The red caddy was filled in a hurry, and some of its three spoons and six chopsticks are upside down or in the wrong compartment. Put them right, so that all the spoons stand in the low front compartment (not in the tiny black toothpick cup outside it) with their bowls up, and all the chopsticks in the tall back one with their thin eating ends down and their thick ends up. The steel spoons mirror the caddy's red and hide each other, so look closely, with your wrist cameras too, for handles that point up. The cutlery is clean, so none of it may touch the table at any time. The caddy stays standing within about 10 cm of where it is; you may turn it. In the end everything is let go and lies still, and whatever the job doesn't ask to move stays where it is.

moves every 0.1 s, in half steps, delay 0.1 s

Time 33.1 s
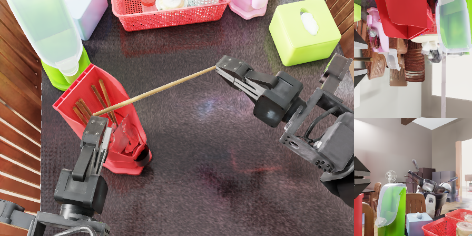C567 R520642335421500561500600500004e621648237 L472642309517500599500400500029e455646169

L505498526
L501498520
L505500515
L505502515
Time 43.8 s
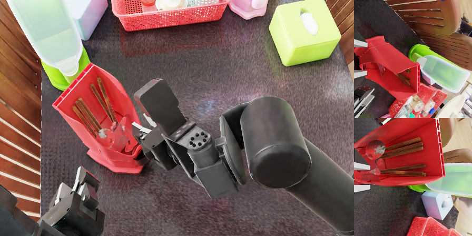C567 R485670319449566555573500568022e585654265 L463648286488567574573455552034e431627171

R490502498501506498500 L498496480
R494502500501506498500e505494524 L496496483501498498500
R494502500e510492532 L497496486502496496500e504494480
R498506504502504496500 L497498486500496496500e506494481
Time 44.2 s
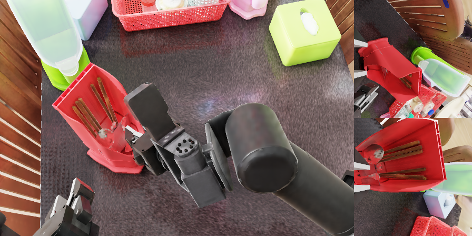C567 R482671318452567557576500565022e582653266 L462648281489567573569452554034e430622165

R497504501 L499496487502498496500
R494502498498504499500e502494520 L499496487502498496500
R496502500499506497500e506490528 L497496486500498496500
R500502504 L499496493
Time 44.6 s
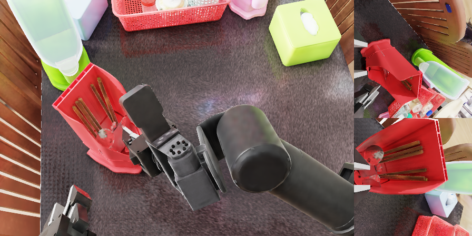C567 R481671317455568558578499562022e582652268 L462648278490567573566450555034e430620162

L499498497
R503502503
R503502503
R503502503 L500496500
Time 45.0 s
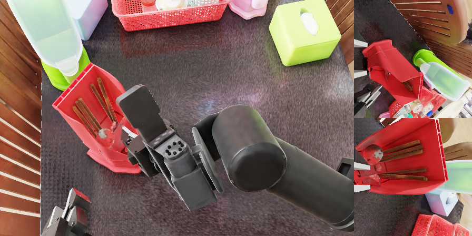C567 R481671317455568558578499562022e582652270 L462648278490567573566450555034e430619161

L500496500
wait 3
R494512510503496503500
R485522520506494507500
R484530524505494504500
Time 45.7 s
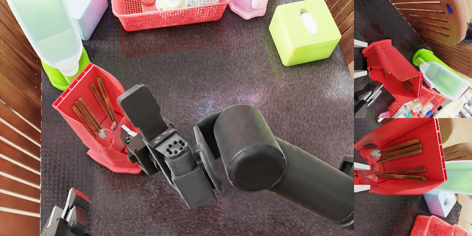C567 R480674320452566559577499564022e583651272 L462647278490567573566450555034e430619161

R481528520501494503500e508486534
R483524519502496501500e505486535
R486518518
R488516512502498501500
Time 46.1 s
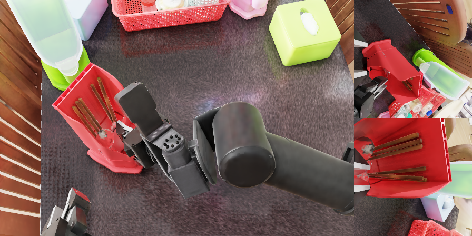C567 R476678324450564558575499566022e585649277 L462647278490567573566450555034e430619161

R492510510
R493510506
R491508505e501490518
R491508505e502490520
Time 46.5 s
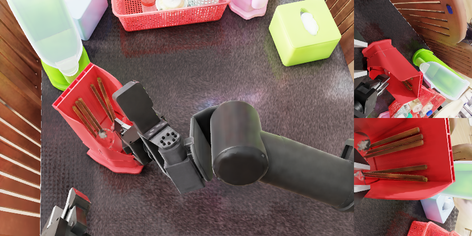C567 R475681326449564558575500566022e584648278 L462647278490567573566450555034e430619161

R494508508
R493508506
R495504502499498502477
R494500498499498502477
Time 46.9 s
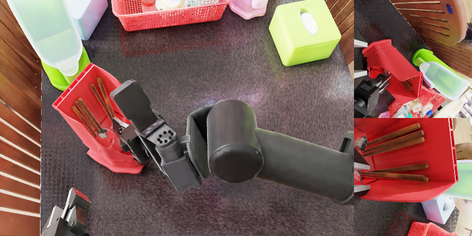C567 R474682327449564558575500566015e584647280 L462647278490567573566450555034e430619161

R498498499500500500485
R498498499500500500486
R498500499500500500486
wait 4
R505492493505500504490
R510484487510500508490
R520478472518498514490
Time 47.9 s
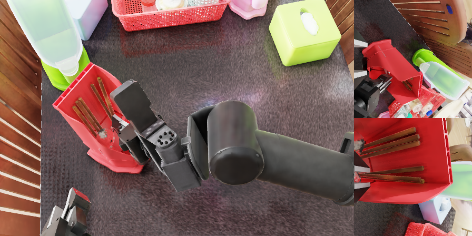C567 R474680327447559561575499566015e587648279 L462647278490567573566450555034e430619161

R528472459525498519490
R528462459519498517490
R520450467512498512490
R510432487508500506490
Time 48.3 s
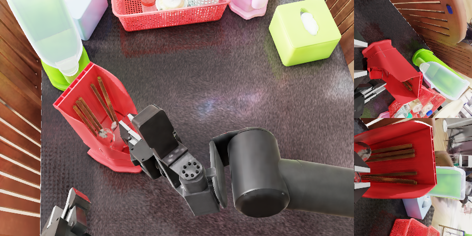C567 R478670321440543568575498566015e595649277 L462647278490567573566450555034e430619161

R505432493
R501436503
R506432507499498508490
R513430505495496511490
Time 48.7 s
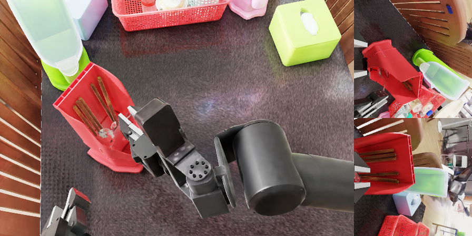C567 R479660319440542568574499567015e596648278 L462647278490567573566450555034e430619161

R518440510498498510490e512500498 Le508510497
R526444511496496516490e529500493 Le508510497
R536446508488494523490
R536454513492496520490
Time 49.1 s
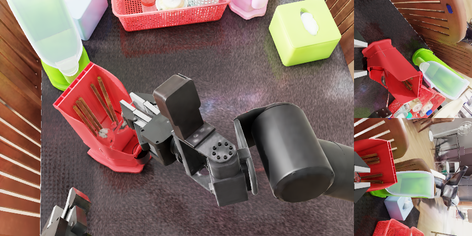C567 R483645320431537562570512570015e602647278 L462647278490567574566449555034e431620160

R538456513492494520490
R543450511487490525490
R537462515492494518490
R539472521491494522490 L501496507502496494500
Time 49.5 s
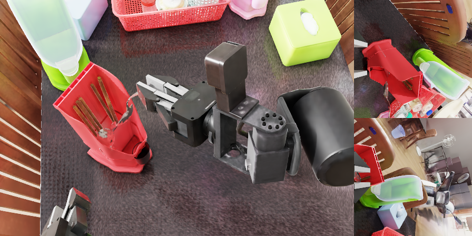C567 R490636323423530556563527573015e614644277 L462647278490567574566449555034e431621161

R545470523487490531490 L503494514503494488500
R556482536487492531490 L507488525505488476500
R554492537485490531490 L508482534506484470500
R552502541484490528490e539492462 L513480538506482466500
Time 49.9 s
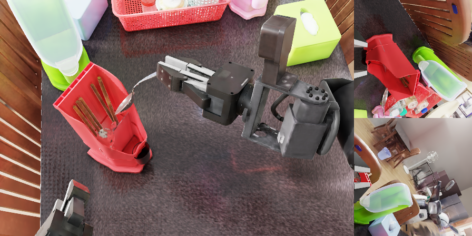C567 R497630327413515547548546575015e624641273 L463645281493566574556441558034e434626163

R550502542486492529490e527498466 L511478541508482464500e545566538
R540506538484492532490 L514478540508482464500e549564540
R532512533485490531490 L510478539508482464500
R523520527483490530490 L512478540508484464500
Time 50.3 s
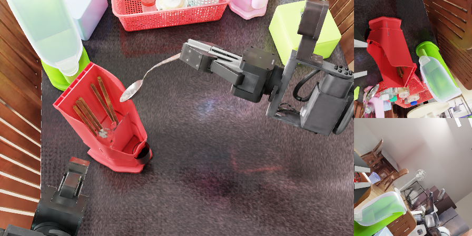C567 R506629334407496537526564572015e628640267 L465641290500563578528425560034e444640172

R516522524483490532490 L512480540506482466500
R511526522484490532490 L514478540506482466500
R507524520484490532490 L515478541508484464500
R501524518484490532490 L515480541508482464500
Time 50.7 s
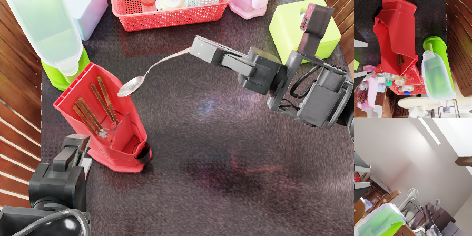C567 R508633338407477530502576565015e624643265 L467637298505559581500419559034e453648182

R497524518484490532490 L518482540506482466500
R496522516487492527490 L528490542505488472500
R495516511490494520490 L531498539506492481500e526512541
R495510507494494515490 L529502534504494484500e515506532
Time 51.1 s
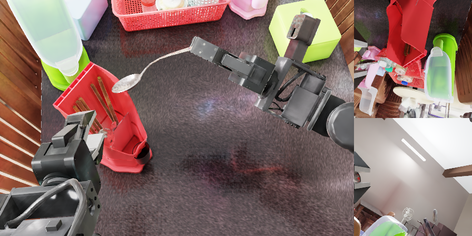C567 R508637341411463527485580558015e618647265 L470635305508555583479419555034e462653190

R496508505495496511490 L526500526503496488500
R498506506496498509490e480510496 L516498518501496492500
R497504503497498507490e483508495 L514500514
R500500504498498506490 L514502514500498496500e488496514
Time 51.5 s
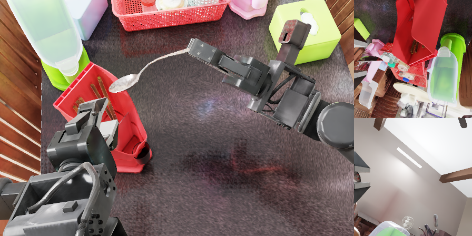C567 R507639341414457526476580555015e613649266 L475635310509553585471420553034e465654195

R500500504 L514502512e482494512
R500500504498500504490 L513502510501500498500
R499500502498498506490 L511502509502500496500
R500502500 L511502511502498496500
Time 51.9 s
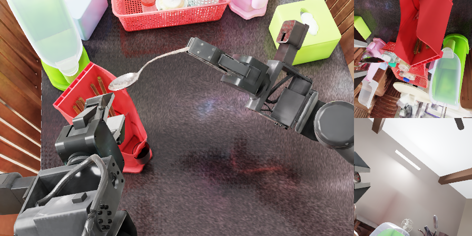C567 R507639342415454525473580554015e612649266 L477635312509552585468421552034e464654198

R499502502498500504490 L511502511e489496511
L508500506e482494506
hold
hold
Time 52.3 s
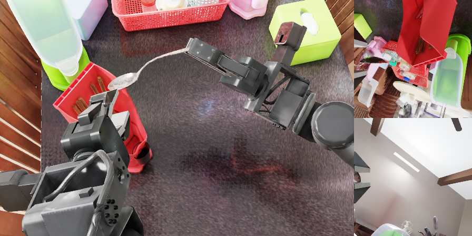C567 R507640342415454525472580553015e611649266 L478636313509552585467421552034e462653200

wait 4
L499506513496506500500
L500510526489512500500
L495514539488512504500
L496514542492510503500
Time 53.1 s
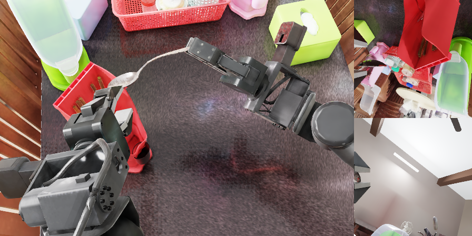C567 R507639342415453525472580553015e611649266 L479638318515557581471424559034e460651203

L498514536493508501500e471480533
L497512529495506502500e470480526
L498508521496504505500
L502508516
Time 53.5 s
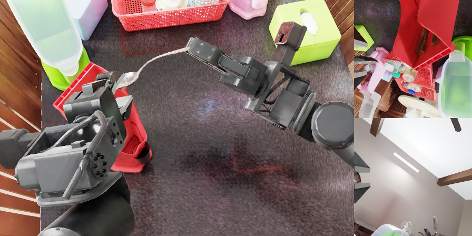C567 R507639342415453525472580553015e611649266 L478641324517561578475427563034e456648209

L504508512
L504510510
L504508510e489492506
L505508513e485490509
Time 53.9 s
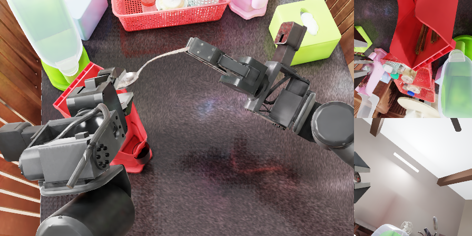C567 R507639342415453525472580553015e611649266 L479642326518561577475427563034e456648211

L502508512
L501506507
L501504503498502499466
L502500501500502500466
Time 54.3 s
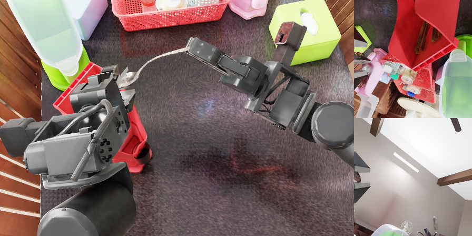C567 R507639342415453525472580553015e611649266 L480644328518561577475427564022e454647212

L500498500500500500478
L498500499500500500491
L497500501500500500491
L499500502500500500491
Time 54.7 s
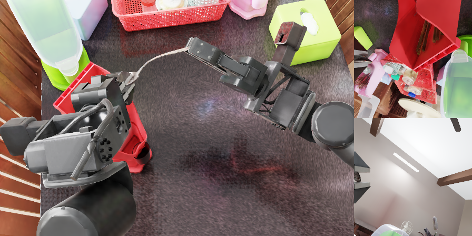C567 R507639342415453525472580553015e611649266 L480644328518561577476427564009e454647212

L500500500
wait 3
R500500500500500500518
R500500500500500500518
R500500500500500500515
hold
hold
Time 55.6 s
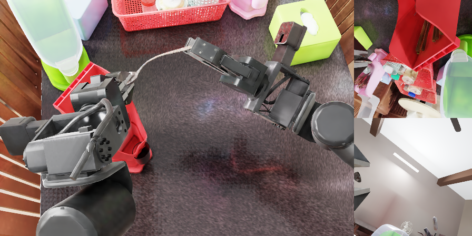C567 R507639342415453525472580553031e611649266 L479644328518561577475427564009e454647212

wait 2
R519506501
R537510505
R550522504501502492500 L491496496500504506491
R553530503505502487500 L484494491500506511491
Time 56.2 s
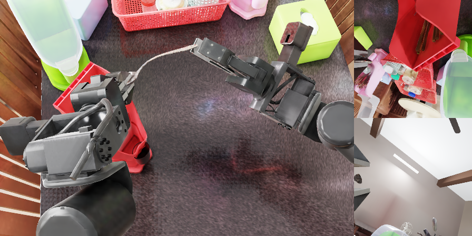C567 R511640342415453525472580554031e614648266 L479644327518561577476427564009e453646212

R523532492511504479495 L465486485502510520491
R493532486515506469495 L456480480503516529491
R475528477517506468500 L449476477501518533491
R471528477517506468500 L453474476501518533491
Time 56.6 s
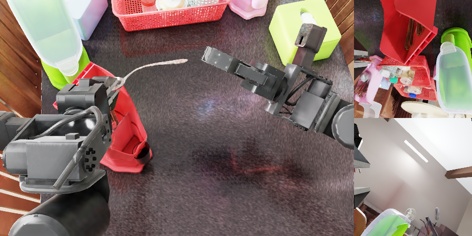C567 R514646341409466525488578562028e620646265 L473642324515564575495424565009e445642208

R469528474516506468500 L455472477503518534491
R471526475517506468500 L460474477503518534491
R471526475517504468500e504502491 L462476476503518534491
R469528476516504468500e500502494 L467476475501518533491
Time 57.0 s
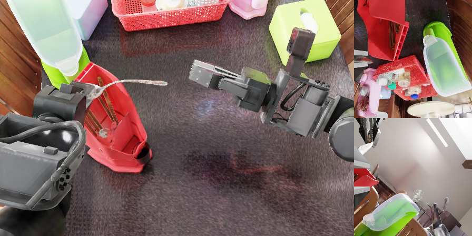C567 R507652337405486526509569572027e622645264 L465637319510566574523426563009e434634203

R470524479517506468500 L471476475501518533491
R469526474517506468500 L473474476503518534491
R469524476517506468500 L476478475503518534491
R467522475517504468500 L477478473503518534491
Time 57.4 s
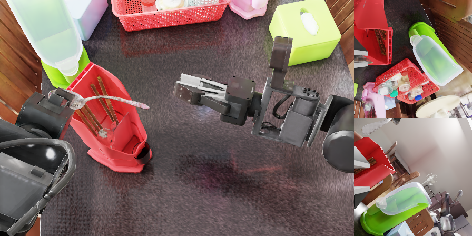C567 R501659333405506531529555578027e622646264 L459633314504567574548434557009e427626198

R469520476517504468500 L482482475501520533491
R468522478517504468500 L486486477501518535491
R466522477519504469500 L492494482503518536491
R466520477519504469500 L499500482501520533491
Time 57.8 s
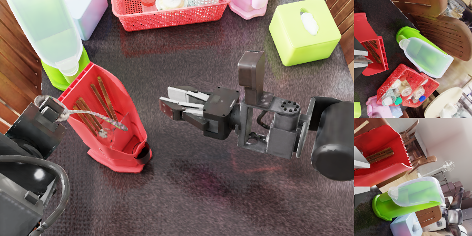C567 R494665329412527538546532583027e618646267 L455630308496566575573451547009e421618194

R463520474517504468500 L501504481500520532491
R462520476517506468500e453516509 L502504479501518533491
R452520469519504471500e439522501 L507508479502518531491
R444522464515504474500 L507510477500518530491
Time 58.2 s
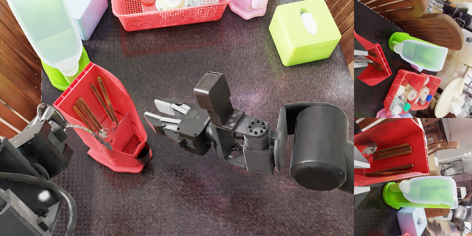C567 R487671324422542547555508583027e611648269 L456631305491563577588470536009e419613191

R458514472509502484500 L504508484501512520491
R465512479506500490500 L507510483501514520491
R472518484507502488500 L508516475501518529491
R478508485503500493500 L512520470500518532491
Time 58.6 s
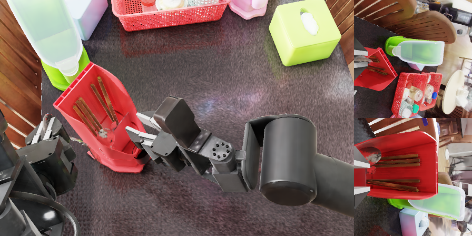C567 R480674320427546551556498583027e602651269 L456633302488561578595484527009e418611188

R492502494 L512522470499518530491
L510516480499512519491
L507514483498508514491
L507514483500508515491
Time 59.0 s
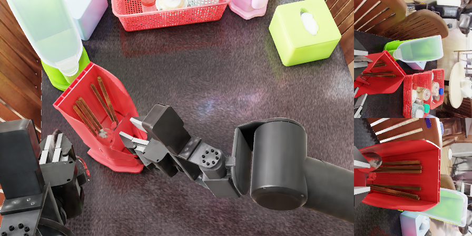C567 R478675318428547551556497583027e599651269 L458636297485558580598502517009e418609185

L507514483499508513491
L508514486498508510491
L505512487501508509491
L505512487501506509491
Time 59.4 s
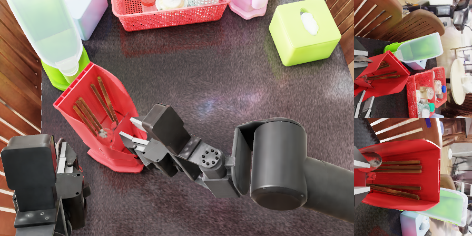C567 R478675318428547551556496583027e599651269 L458638295484556581599511512009e418609184

L505512487498506510491e502506494
L506510490499506508491
L504502495
L503502497
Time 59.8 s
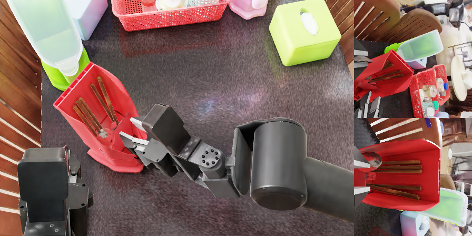C567 R478675318428547551556496583027e599651269 L459640293483555582598518508009e418609182

hold
hold
R492500508
R483502515501500503500
R469502524
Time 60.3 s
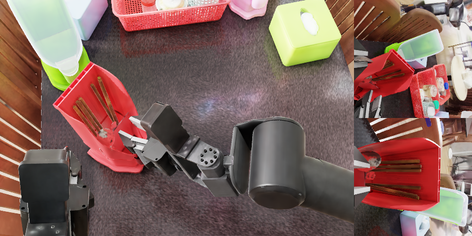C567 R477675319428547551556496582027e598651270 L459640293483555582598518508009e418609182

R465506527501500503500
R470500525
R478504517
R479502515499500502500
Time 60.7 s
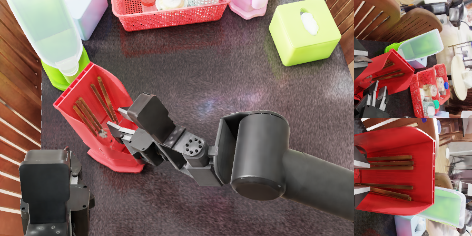C567 R471676324428546552557497582027e593651272 L460640293484555582598517508009e418609182

R487500510
R496508505e501494513
R497514503e505494515
R501512503
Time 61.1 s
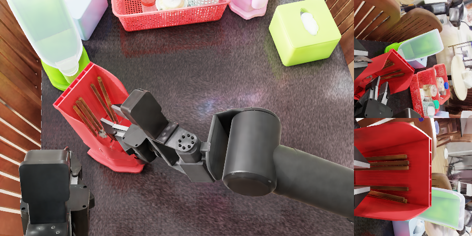C567 R469677326427545552557498582027e590650274 L459640293484555582598517508009e418609182

R502510505
R501512507
R503512508
R502512505500500500493
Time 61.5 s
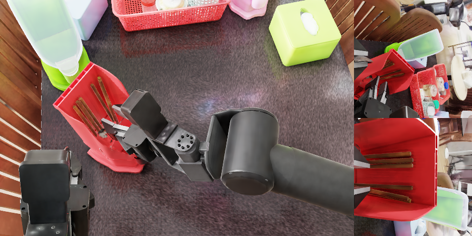C567 R469679327427545552557498582027e590650275 L459640293484555582598517508009e418609182

R500514504500500500493
R501514503500500500495e504494510
R502506501500500500478e505494513
R503502503501500498479
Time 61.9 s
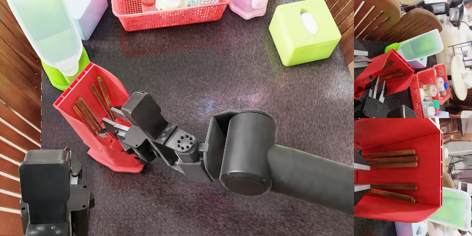C567 R468681327427545552557498582014e590650275 L459640293484555582598517508009e418609182

R502500501500500500486
R502502501500500500486
R502502501500500500486
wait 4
R501494498501492498490
R499490497503486497490
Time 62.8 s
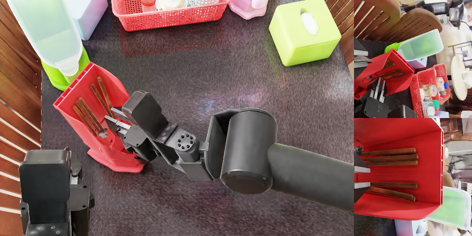C567 R469681327426545550555497583014e592648278 L459640293484555582598517508009e418609182

R499478502508476497490
R498468499510466496490
R503456503513464495490
R502452501513464495490
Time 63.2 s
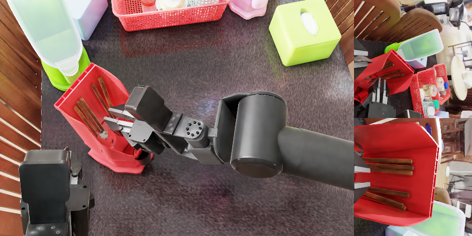C567 R469676326418545535535491593014e596643286 L459640293484555582598517508009e418609182

R504446500513464495490
R507442499513464495490
R507438499512468496490
R507436499512472498490
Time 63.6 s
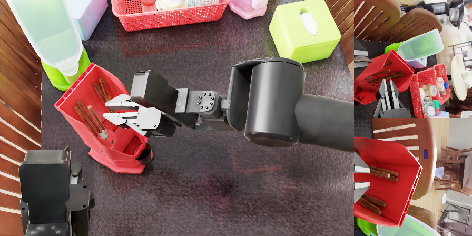C567 R470665324413547516509483598014e600635295 L459640293484555582598517508009e418609182

R509432499507484499490
R511426500504496500490e505484513
R514420502500498504490e511492505
R520422504496498509490
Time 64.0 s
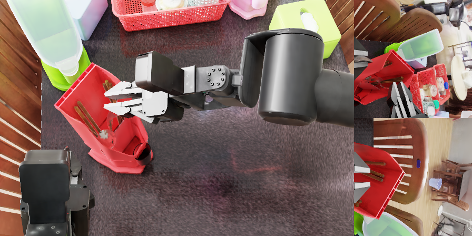C567 R472654323412547510501481598014e603630299 L459640293484555582598517508009e418609182

R517450507496500505490
R524454510492500510490
R535444515487498516490
R544442525487500516490
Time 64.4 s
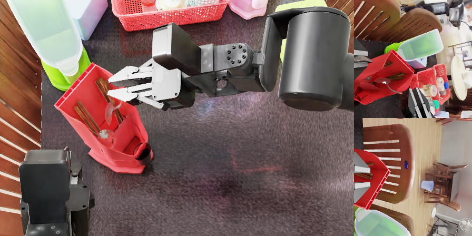C567 R478640325408540505501488599014e608628299 L459640293484555582598517508009e418609182

R526464515492502510490
R531468513491500511490
R546460510487498516490
R557454524486502518490
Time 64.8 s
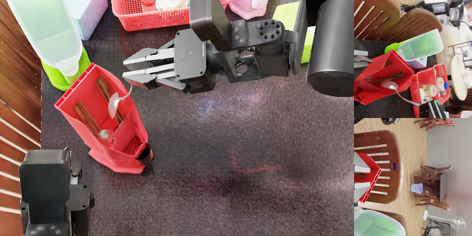C567 R485632327405531502501497600014e615627297 L459640293484555582598517508009e418609182

R536472513491500511490e525504482
R541486515492500510490e527506477 L508498508
R557484515486500514490 L517496516
R571486523485500515490 L524496521
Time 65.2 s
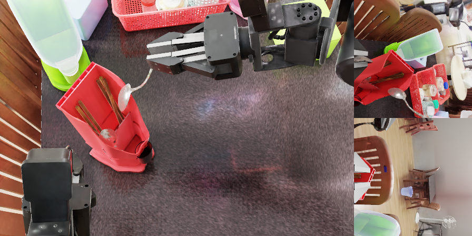C567 R495626329402521498499506600014e623627293 L461640294483555582598518508009e419611185

R545494517490500509490 L516498513
R541508528491502507490 L527496524
R550508536488500512490 L540494540
R560516549486502512490 L555490549
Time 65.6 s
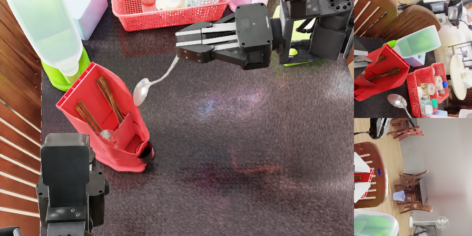C567 R505625335401512496497514599014e629626289 L467639299483555582598518508009e421616194

R539512531491502507490 L535494532
R536514532492500508490e499514487 L532496533
R544514540490498513490e495518487 L535496545
R551522554486502514490 L549494553
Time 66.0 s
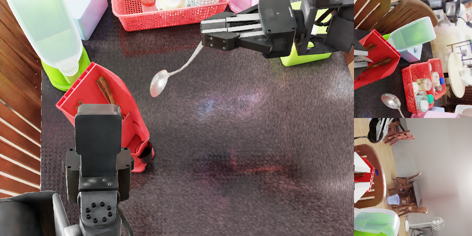C567 R514628342400504494495520598014e631626286 L474637307483555582598517508009e426622206

R533514535491502507490 L531496535
R519510523496502505490 L513502536
R515504515495500507490 L503506545
R515506517496500505490 L505506545
